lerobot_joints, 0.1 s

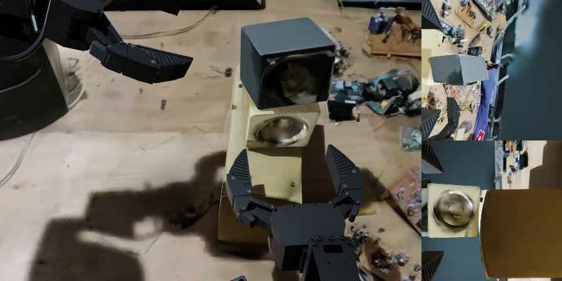R joints -57 -59 92 -126 114 12 73, 533 -151 220, 99 0 -16, 0 100 1, 108. L joints -78 19 -50 -54 34 30 -72, 605 -40 352, 1 -91 -41, -100 -5 7, 108. Camera 154 -25 787, 57 -4 -82, -7 -100 0
{"right_j1.pos": -56.6, "right_j2.pos": -59.4, "right_j3.pos": 92.2, "right_j4.pos": -125.6, "right_j5.pos": 114.0, "right_j6.pos": 12.2, "right_j7.pos": 73.4, "right_grip.pos": 100, "left_j1.pos": -77.8, "left_j2.pos": 18.9, "left_j3.pos": -50.4, "left_j4.pos": -54.1, "left_j5.pos": 33.8, "left_j6.pos": 29.8, "left_j7.pos": -72.2, "left_grip.pos": 100}

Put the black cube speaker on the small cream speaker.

{"right_j1.pos": -56.6, "right_j2.pos": -59.4, "right_j3.pos": 92.2, "right_j4.pos": -125.6, "right_j5.pos": 114.0, "right_j6.pos": 12.2, "right_j7.pos": 73.4, "right_grip.pos": 100, "left_j1.pos": -77.8, "left_j2.pos": 18.8, "left_j3.pos": -50.3, "left_j4.pos": -54.2, "left_j5.pos": 34.0, "left_j6.pos": 29.7, "left_j7.pos": -72.2, "left_grip.pos": 100}
